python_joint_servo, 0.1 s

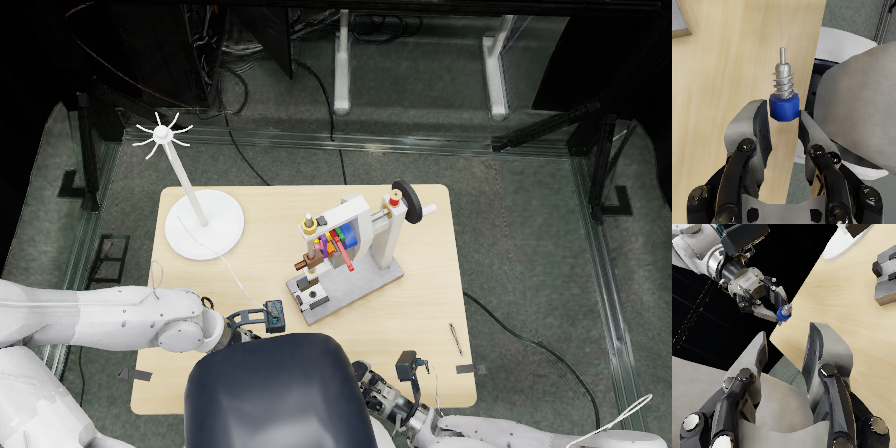R joints -60 -7 -16 -129 -18 -17 -42, 215 -94 169, 58 82 1, 53 -37 -76, 32. L joints -16 -48 52 -120 -2 -16 -14, 251 70 131, -15 -61 -78, -91 -21 34, 24. Camera 17 -44 1255, 44 -3 -90, -1 -100 2
right.servo_j([-1.049, -0.120, -0.278, -2.251, -0.320, -0.302, -0.729])
right.gripper.move(0.032)
left.servo_j([-0.276, -0.835, 0.913, -2.093, -0.032, -0.281, -0.239])
left.gripper.move(0.024)

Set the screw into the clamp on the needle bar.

right.servo_j([-1.031, -0.172, -0.267, -2.238, -0.247, -0.326, -0.669])
left.servo_j([-0.239, -0.924, 0.800, -2.059, 0.028, -0.326, -0.217])
left.gripper.move(0.000)
